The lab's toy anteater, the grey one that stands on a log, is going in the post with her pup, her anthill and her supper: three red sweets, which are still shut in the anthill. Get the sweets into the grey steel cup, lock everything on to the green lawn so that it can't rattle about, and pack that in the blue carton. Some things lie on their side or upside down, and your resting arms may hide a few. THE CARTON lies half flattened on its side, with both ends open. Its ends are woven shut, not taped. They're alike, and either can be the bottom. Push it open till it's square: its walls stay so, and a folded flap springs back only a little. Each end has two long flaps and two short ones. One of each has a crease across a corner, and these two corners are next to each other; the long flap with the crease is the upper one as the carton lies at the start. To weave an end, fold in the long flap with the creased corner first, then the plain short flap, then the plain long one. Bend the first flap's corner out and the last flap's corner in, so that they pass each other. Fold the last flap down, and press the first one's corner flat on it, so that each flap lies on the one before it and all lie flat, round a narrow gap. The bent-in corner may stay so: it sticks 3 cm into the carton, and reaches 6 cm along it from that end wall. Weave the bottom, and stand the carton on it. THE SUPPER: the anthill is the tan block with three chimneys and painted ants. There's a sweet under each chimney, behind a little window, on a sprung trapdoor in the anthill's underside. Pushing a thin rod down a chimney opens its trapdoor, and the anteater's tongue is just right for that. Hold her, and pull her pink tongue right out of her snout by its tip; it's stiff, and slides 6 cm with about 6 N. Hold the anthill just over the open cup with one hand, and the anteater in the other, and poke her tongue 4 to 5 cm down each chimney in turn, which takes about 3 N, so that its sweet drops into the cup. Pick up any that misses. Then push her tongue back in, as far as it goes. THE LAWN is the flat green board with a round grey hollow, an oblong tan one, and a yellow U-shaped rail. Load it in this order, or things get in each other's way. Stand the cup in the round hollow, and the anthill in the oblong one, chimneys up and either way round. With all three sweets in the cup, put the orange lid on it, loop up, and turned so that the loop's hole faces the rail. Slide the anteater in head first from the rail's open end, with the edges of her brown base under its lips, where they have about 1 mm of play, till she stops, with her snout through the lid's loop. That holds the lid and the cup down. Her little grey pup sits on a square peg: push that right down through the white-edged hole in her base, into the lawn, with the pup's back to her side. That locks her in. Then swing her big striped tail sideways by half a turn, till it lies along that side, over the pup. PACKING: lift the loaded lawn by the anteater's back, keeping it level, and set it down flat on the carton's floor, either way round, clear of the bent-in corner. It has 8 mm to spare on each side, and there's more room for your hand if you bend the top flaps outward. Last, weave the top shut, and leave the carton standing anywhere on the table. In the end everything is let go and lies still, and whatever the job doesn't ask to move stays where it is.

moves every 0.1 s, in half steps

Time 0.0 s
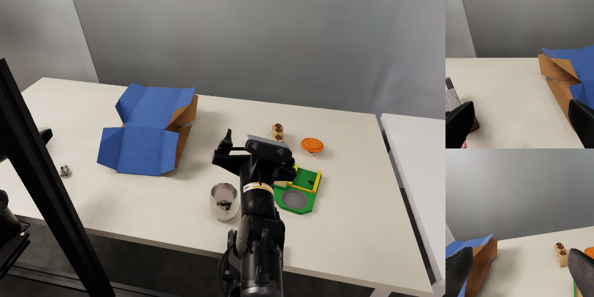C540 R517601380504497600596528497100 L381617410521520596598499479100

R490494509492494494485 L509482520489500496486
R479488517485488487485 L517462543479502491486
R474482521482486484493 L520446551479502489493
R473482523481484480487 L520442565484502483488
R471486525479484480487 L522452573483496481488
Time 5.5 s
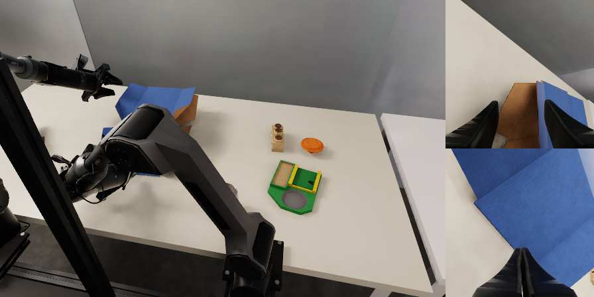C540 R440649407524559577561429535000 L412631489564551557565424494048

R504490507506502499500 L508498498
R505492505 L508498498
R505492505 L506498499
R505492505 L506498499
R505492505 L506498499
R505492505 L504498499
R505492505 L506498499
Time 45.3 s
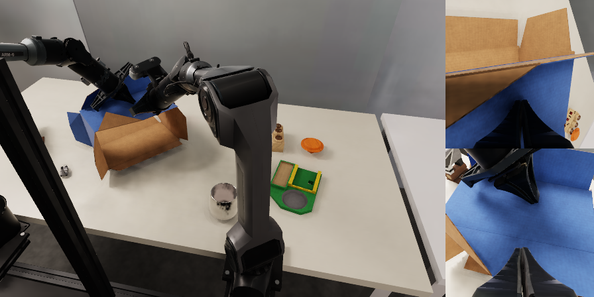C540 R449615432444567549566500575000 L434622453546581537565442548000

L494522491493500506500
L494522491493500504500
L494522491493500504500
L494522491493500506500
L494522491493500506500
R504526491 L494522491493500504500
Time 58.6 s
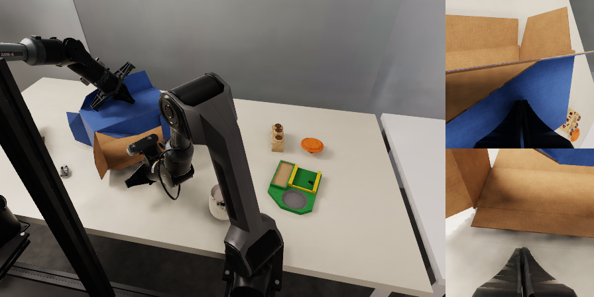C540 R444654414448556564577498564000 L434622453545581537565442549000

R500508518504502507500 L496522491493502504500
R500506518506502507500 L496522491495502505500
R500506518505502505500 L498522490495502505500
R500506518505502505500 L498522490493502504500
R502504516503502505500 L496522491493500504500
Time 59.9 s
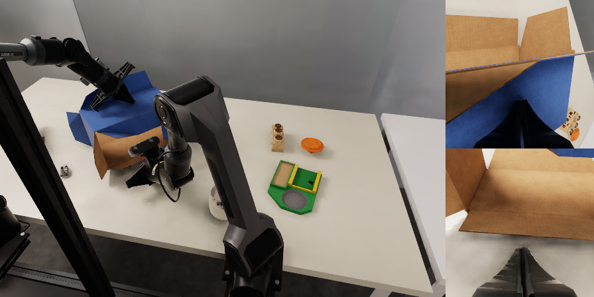C540 R443657417446553565577500563000 L434622453546581537565442548000

R505496505 L496522491493502506500
R505498505 L496522491493500504500
R504500501 L496522491493500504500
L496522491493502506500
L498522490493502506500
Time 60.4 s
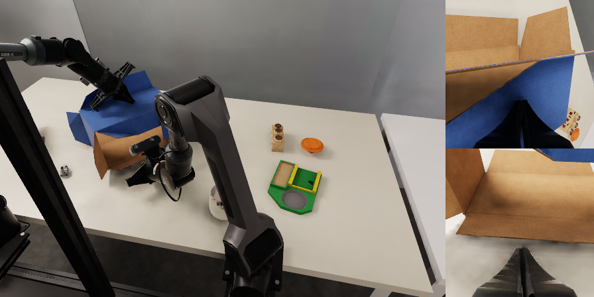C540 R444656418446552566577500563000 L434622453546581537565442548000

L498522490493502506500
R495504515 L496522491493500504500
R489506531 L496522491493500506500
R482490537 L496522491493502506500
R481474533 L496522491493502506500
R481464533 L496522491493502506500
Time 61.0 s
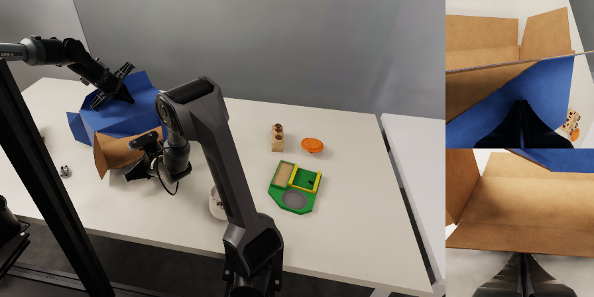C540 R441656423446553566577500563000 L434622453545581537565442549000

R478452536 L498522490493502504500
R477454534 L498522490493502504500
R482462527 L498522490493502506500
R483466525 L496522491495502505500
R483466523 L498522490493502504500
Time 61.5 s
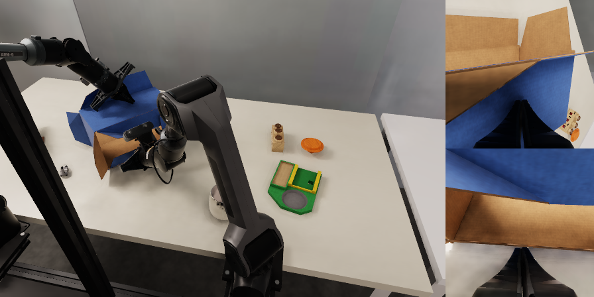C540 R438653427447555565577500563000 L434622453545581537565442549000

R483466523505500503500 L496522491493502506500
R483466525505500503500 L498522490493502506500
R487468522507500502500 L498522490493502504500
R488470517507500504500 L498522490493502504500
R489472515507500504500 L498522490493502504500
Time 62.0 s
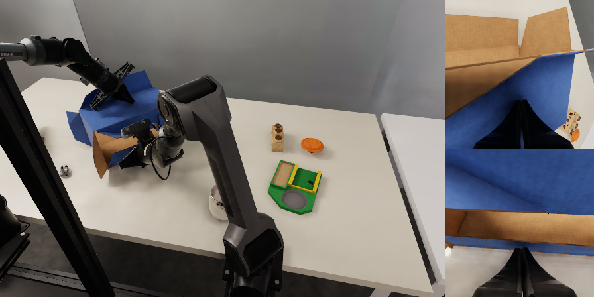C540 R437652429448556564577500563000 L434622453545581537565442548000

R491472514508500506500 L498522490493502504500
R491472514508500506500 L498522490493502504500
R491472514508500506500 L500522490493502504500
R491472514507500504500 L500522490493502504500
R491472514507500504500 L500520490493502504500
R491472514508500506500 L498520490493502504500
R491472514506502507500 L498520490493502504500
R491472514508502506500 L500520490495502503500
R491472514507500504500 L500520490493502504500
R489472515507500504500 L498520490493502504500
R489472515508500506500 L498520490495502503500
R486474520506502507500 L500520490493502504500
R483476523506502507500 L500522490493502504500
R483478525507502504500 L498520490493502504500
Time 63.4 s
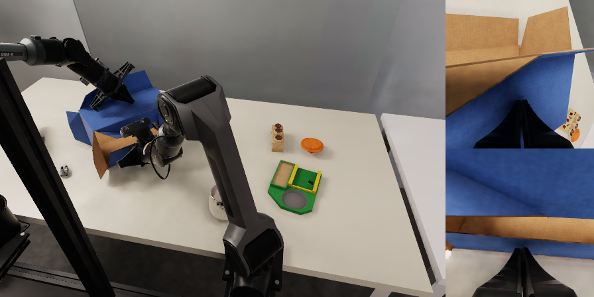C540 R437652430447556564577500564000 L433622453545581537565442548000

R483482523505500505500 L498520490493502504500
R483484523505500505500 L500520490493502504500
R484486520 L500520490493502504500
R488486517 L500520490493502504500
R491488513 L500520490495502503500
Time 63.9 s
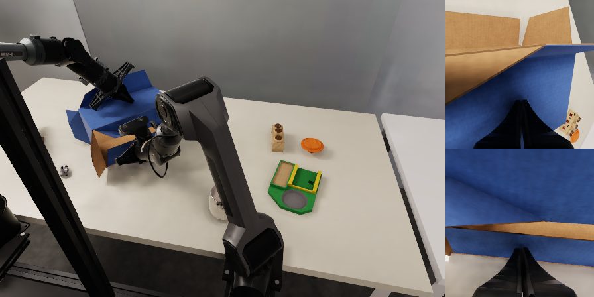C540 R435652432447554565577500564000 L433622454545581537565442549000

R493488512 L500520490495502503500
R494488510 L501520487493502504500
R494488510 L502520489493502504500
R496490509 L501520487493502504500
R494488510 L501520487493502504500
R494490510 L501520487493502504500
R496490509 L501520487493502504500
R494488510 L501520487493502504500
R496490509 L501520487493502504500
R496490509 L501520487493502504500
R494488510 L501520487493502504500
R494488510 L501520487493502504500
R496490509 L501520487493502504500
R508490484500500502500 L501520487493502504500
R524492455499500502500 L501520487493502504500
R525492451496498501500 L501520487493502504500
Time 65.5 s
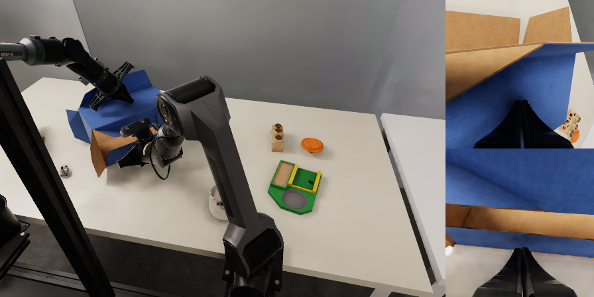C540 R437652429447555565577500563000 L433622454545581537565442549000

R504482439487496505514 L501520487493502504500
R483474428478494509506 L501520487493502504500
R478478433478494509500 L501520487493502504500
R478482427472494505500 L501520487493502504500
R479482419467496500506 L501522487493502504500
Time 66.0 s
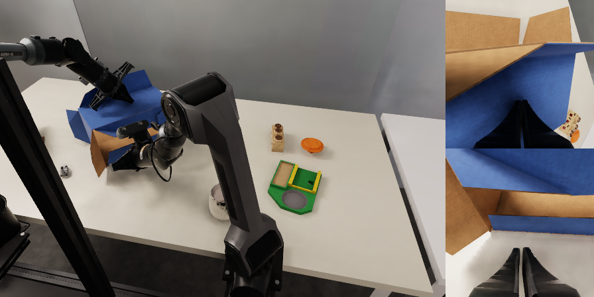C540 R434648417441559555575514565004 L433622454545581537565442549000

R484484434471498499506 L501520487493502504500
R492478432471506492508 L501520487493502504500
R495466429470514487506 L501520487493502504500
R498444439475524481510 L501520487493502504500
R498428455483532479508 L501520487493502504500
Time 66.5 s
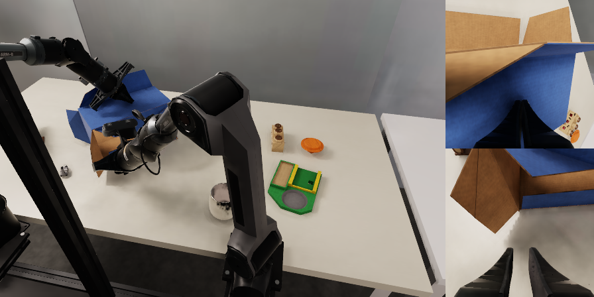C540 R432643404448572546579522557016 L433622454545581537565442549000

R491416471489538480514 L501520487493502504500
R485408481491542480511 L501520487493502504500
R465406484486538483507 L501520487493502504500
R449408483476536487500 L501520487493502504500
R458450489477526491500 L501520487493502504500
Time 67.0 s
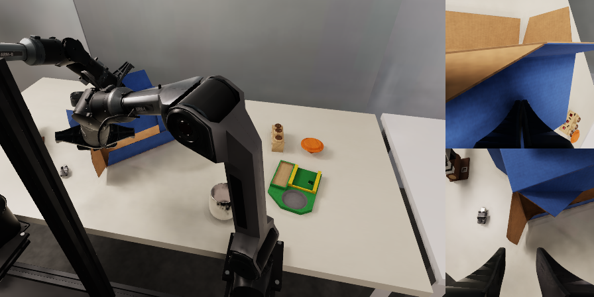C540 R422621401468580550594518530032 L433622454545581537565442549000

R478490493484516492500 L501520487493502504500
R494512499490508492500 L501520487493502504500
R495512503492506494500 L501520487493502504500
R493506504493506498500 L501520487493502504500
R493504506495506497500 L501520487493502504500
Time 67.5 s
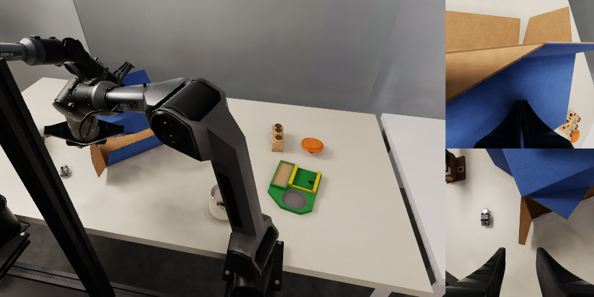C540 R418622402473584547595517524032 L433622454545581537565442549000

R496504507495508497500 L501520487493502504500
R501504504495506497500 L501520487493502504500
R504502501497504497500 L501520487493502504500
R508502498 L501520487493502504500
R508500498 L501520487493502504500
R508500498 L501520487493502504500
R508500498 L501520487493502504500
R508500498 L501520487493502504500
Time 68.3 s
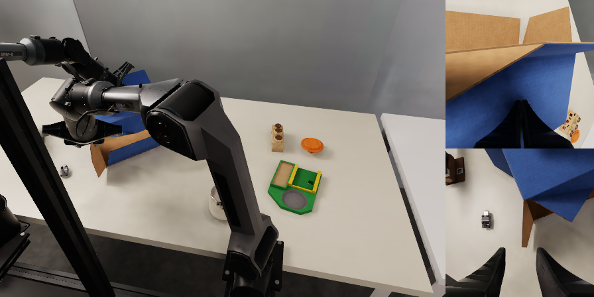C540 R417623403474584547596517522032 L433622454545581537565442549000

R508500498 L501520487493502504500
R506500499 L501520487493502504500
L501520487493502504500
L501520487493502504500
L501520487493502504500
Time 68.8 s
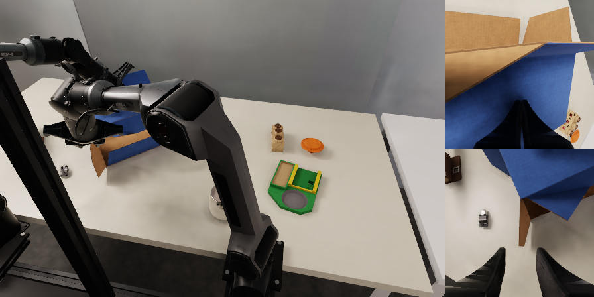C540 R418623403475585547596516522032 L433622454545581537565442549000

L501520487493502504500
R496514507 L501520487493502504500
R491528514502498500500 L501520487493502504500
R488534517 L501520487493502504500
R485530516504496501500 L501520487493502504500
R487524515504496501500 L501520487493502504500
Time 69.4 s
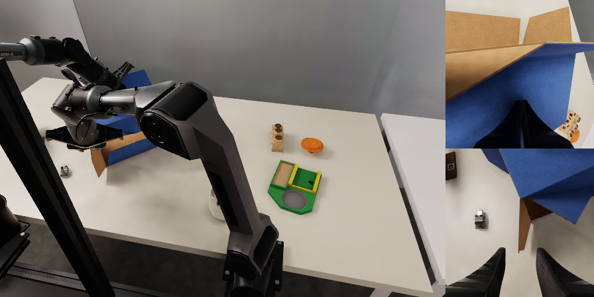C540 R417628405476585546596515522032 L433622454545581537565442549000

R489520515 L501520487493502504500
R493518512 L501520487493502504500
R493516512 L501522487493502504500
R491516513 L501520487493502504500
R491516513 L501520487493502504500
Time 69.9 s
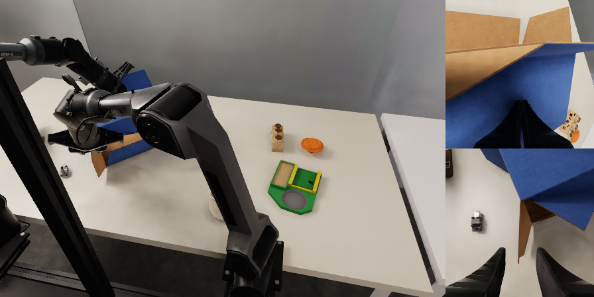C540 R416632407476585546596515522032 L433622454545581537565442549000

R492510510 L501520487493502504500
R494502508 L501520487493502504500
R493498506 L501520487493502504500
R495498503 L501520487493502504500
R495496503 L501522487493502504500
R495496503 L501520487493502504500
R495498503 L501520487493502504500
R495498503 L501520487493502504500
R495496503 L501520487493502504500
R495496503 L501520487493502504500
R495498503 L501520487493502504500
R495498503 L501520487493502504500
R495496503 L501520487493502504500
R495498503 L501520487493502504500
R493496504 L501522487493502504500
R491496506 L501520487493502504500
R491496506 L501520487493502504500
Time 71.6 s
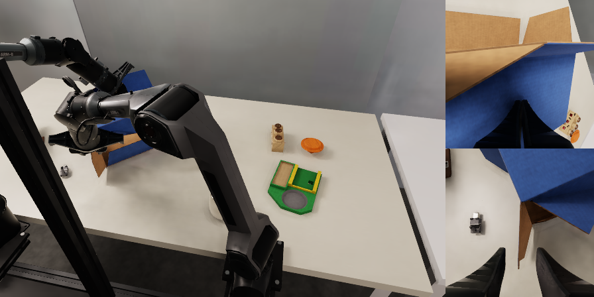C540 R416633407476585546596515522032 L433622454545581537565442549000

R493496504 L501520487493502504500
R495498503 L501520487493502504500
R495498503 L501520487493502504500
R495498503 L501522487493502504500
R495496503 L501520487493502504500
R495496503 L501520487493502504500
R495496503 L501520487493502504500
R495498503 L501520487493502504500
R495498503 L501520487493502504500
R497498503 L501522487493502504500
R497496503 L501520487493502504500
R495496503 L501520487493502504500
R495496503505498503468 L501520487493502504500
R497496503505498503468 L501520487493502504500
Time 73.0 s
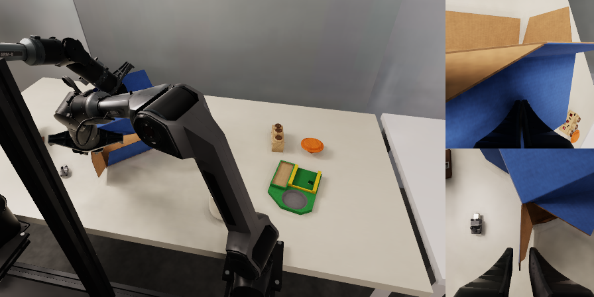C540 R415633408476585547596515522010 L433622454545581537565442549000

R495498503502498501484 L501522487493502504500
L501520487493502504500
L501520487493502504500
L501520487493502504500
L501520487493502504500
L501520487493502504500
L501520487493502504500
L501520487493502504500
L501522487493502504500
L501520487493502504500
L501520487493502504500
L501520487493502504500
L501520487493502504500
L501520487493502504500
L501520487493502504500
L501520487493502504500
L501520487493502504500
R496500499502496516499 L501520487493502504500
R496500499503494530499 L501520487493502504500
R496502499505490540499 L501520487493502504500
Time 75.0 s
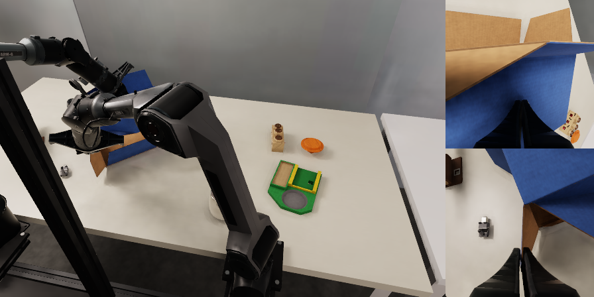C540 R414633408466581548594525524002 L433622454545581537565442549000

R495502497506490542499 L503520487493502504500
R496502499506488542499 L503520487493502504500
R496502499508488541499 L503520487493502504500
R496502499512488540499 L503520487493502504500
R496502499512490542499 L503520487493502504500
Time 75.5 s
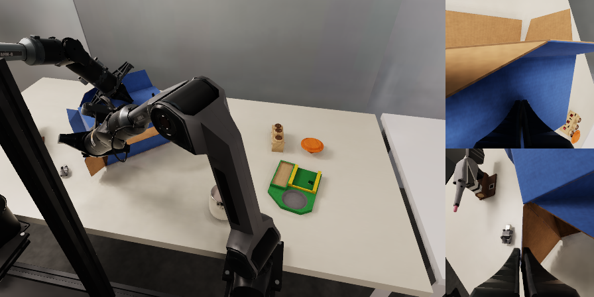C540 R411633409438563547579551535002 L433622454545581537565442549000

R496502501518494539499 L503520487493502504500
R496502501519496539499 L503520487493502504500
R496502501523496538499 L503520487493502504500
R497502503523494538499 L504520489493502504500
R497502503527492535499 L503520487493502504500
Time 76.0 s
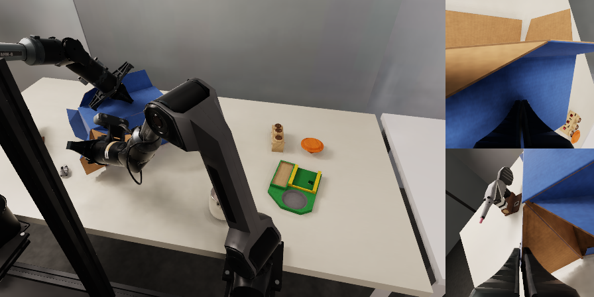C540 R409634410422535551560565547002 L433622454545581537565442549000

R497502503528492532499 L503520487493502504500
R500500500519496520499 L503520487493502504500
R503500497509498510499 L504520489493502504500
R505500497 L504520489493502504500
R505498497 L504520489493502504500
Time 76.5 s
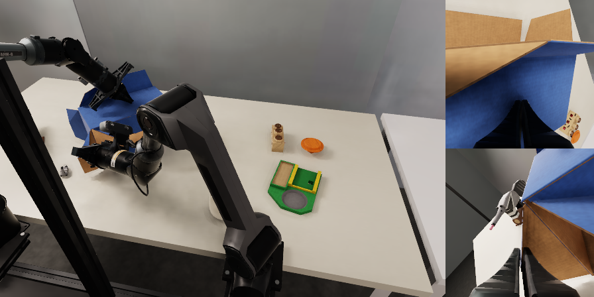C540 R408635411417520551550567555002 L433622454545581537565442549000

R505498495 L504520489493502504500
R505500495 L503520487493502504500
R505500495 L504520489493502504500
R505498495 L504520489493502504500
R505498495 L503520487495502503500
R505498495 L504520489493502504500
R505500495 L504520489493502504500
R505500495 L504520489493502504500
R505500495 L504520489493502504500
R505500497 L504520489495502503500
R505500497 L504520489495502503500
R505500497500500498523 L504520489493502504500
R503500497500500498523 L504520489493502504500
R505500497500502498514 L504520489495502503500
R505502497 L504520489495502503500
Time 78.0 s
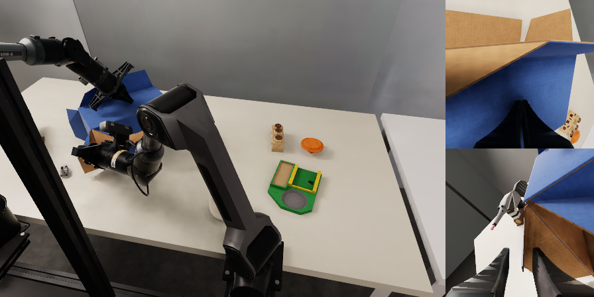C540 R408634411416519551550566556024 L433622454545581537565442549000

R505502497 L504520489493502504500
R505502497 L504520489493502504500
R505502497 L504520489495502503500
R503502497 L504520489495502503500
R503502497 L504520489493502504500
R503502497 L504520489493502504500
R505502497 L504520489495502503500
R505502497 L504520489495502503500
R503502497 L504520489495502503500
L504520489493502504500
R501500498 L504520489493502504500
L504520489495502503500
R501500498 L504520489495502503500
R501500496 L504520489493502504500
R501500498 L504520489493502504500
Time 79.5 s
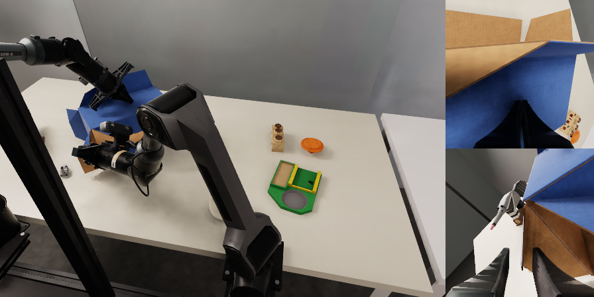C540 R408634411416519551550566556024 L433622454545581537565442549000

R503500497 L504520489495502503500
R503502497 L504520489495502503500
R503502497 L504520489493502504500
R526492481 L504520489493502504500
R549484466 L504520489495502503500
R555480462498500500500 L504520489495502503500
R520462462496496491492 L504520489493502504500
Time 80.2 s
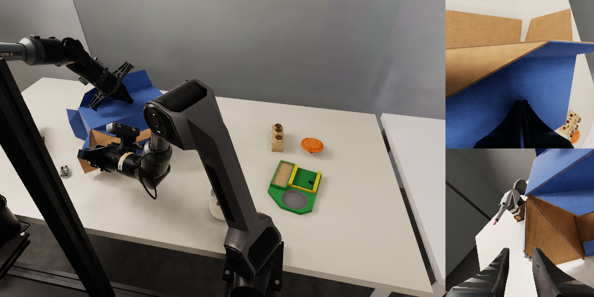C540 R414632406417521551551566555022 L433622454545581537565442549000

R482448459491492480492 L504520489495502503500
R460466460492488465491 L504520489495502503500
R450492463494486456495 L504520489493502504500
R454514472499486451495 L504522489493502504500
R462520480502486450500 L504520489495502503500
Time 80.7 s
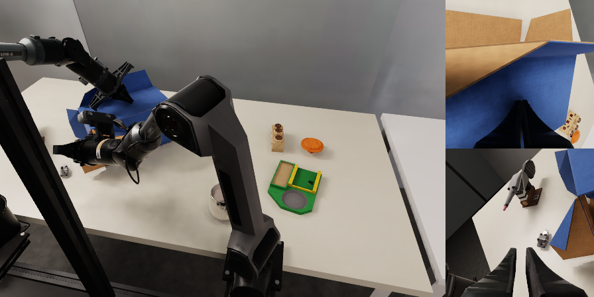C540 R406626399420541544560555559009 L433622454545581537565442549000

R470520487507488451500 L504520489495502503500
R473520490509488451500 L504520489493502504500
R478524495511490450500 L504520489493502504500
R484530500513490450500 L504520489495502503500
R489530507515492449493 L504520489495502503500
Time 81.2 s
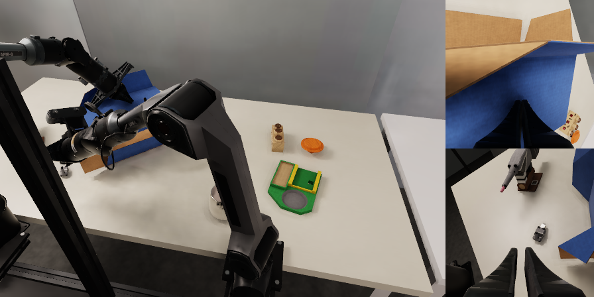C540 R400628398432560542567530568004 L433622454545581537565442549000

R492526510517494449493 L504520489495502503500
R497522513517496449500 L504520489495502503500
R499520515519496450500 L504520489493502504500
R505516519519496450500 L504520489493502504500
R507514521519498450500 L504520489495502503500
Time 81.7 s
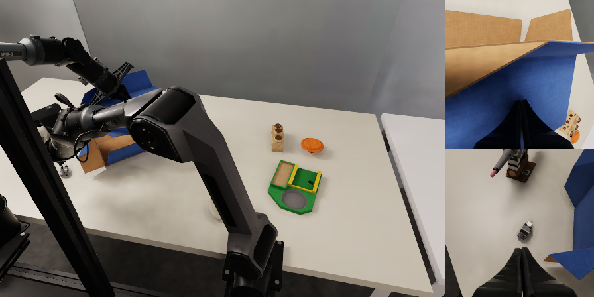C540 R397630401450573547568499573000 L433622454545581537565442549000

R510512524519498450500 L504520489495502503500
R510512526521500450500 L504520489493502504500
R513512528521498450500 L504520489493502504500
R513510528521500452500 L504520489495502503500
R514514532519498452500 L504520489495502503500
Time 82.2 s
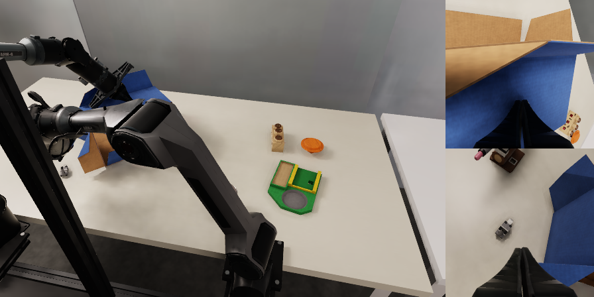C540 R397631406469577556561471573000 L433622454545581537565442549000

R514516534519498452500 L504520489493502504500
R511528538517492451500 L504520489493502504500
R507536539516490453500 L504520489495502503500
R509530529510492465500 L504520489495502503500
R510528524507496478500 L504520489493502504500
